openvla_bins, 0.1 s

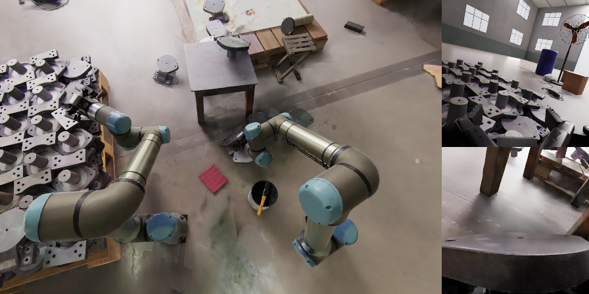R 98 -61 1139, -30 -38 87, 75 -67 -3, 57. L -635 -206 829, -86 -40 32, 46 -87 16, 88. Camera 1107, -2 -41 -91

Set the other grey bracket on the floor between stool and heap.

128 127 128 128 128 128 168 128 128 128 128 128 128 255
